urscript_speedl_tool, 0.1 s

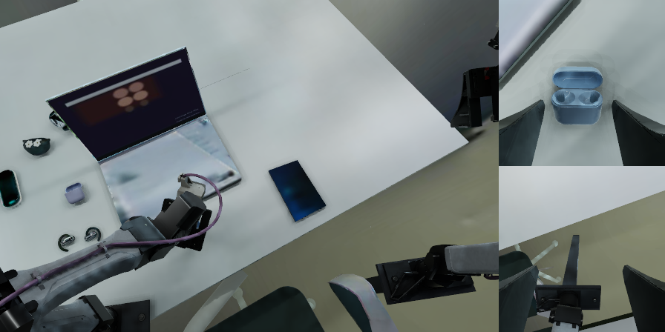R 453 520 339, -7 88 47, 99 0 15, 87. L -162 813 174, 12 89 44, 96 1 -28, 68. Camera 835, 0 91 41, 100 0 0

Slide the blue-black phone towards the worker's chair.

speedl(in_tool([0.000, 0.000, 0.000, 0.00, 0.00, 0.00]), a=5) # right
rq_move(0) # right
speedl(in_tool([0.027, 0.008, -0.024, -0.01, 0.03, 0.00]), a=5) # left
rq_move(54) # left
